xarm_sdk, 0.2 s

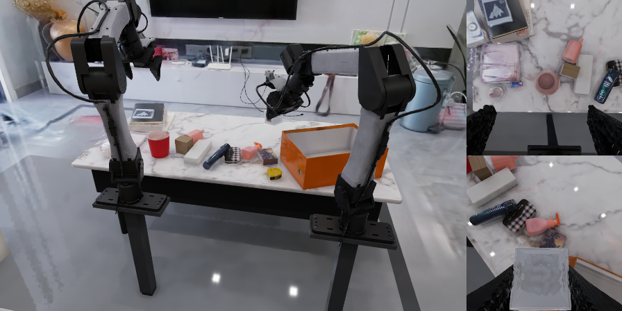R 300 -69 196, 40 45 -80, 75 -66 0, 43. L 273 357 305, 43 1 -90, 1 -100 -1, 94. Camera -706 -149 602, 85 18 -49, 21 -98 0
right.set_servo_cartesian([299.6, -68.7, 196.1, -179.9, -36.9, 48.6])
right.set_gripper_position(386)
left.set_servo_cartesian([273.1, 356.9, 305.1, -179.6, -25.7, 0.1])
left.set_gripper_position(850)

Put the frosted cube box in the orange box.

right.set_servo_cartesian([298.7, -71.9, 192.7, -179.9, -36.3, 48.2])
right.set_gripper_position(190)
left.set_servo_cartesian([273.0, 356.9, 305.2, -179.6, -25.7, 0.1])
